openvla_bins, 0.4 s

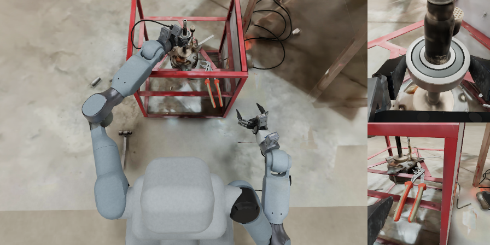R 301 -79 1047, -28 -80 53, 95 -29 6, 101. L 7 -469 1174, 48 -52 70, 83 54 -17, 64. Camera 1514, 1 -31 -95

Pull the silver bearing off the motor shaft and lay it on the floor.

128 128 128 128 128 128 255 128 124 124 128 128 128 59
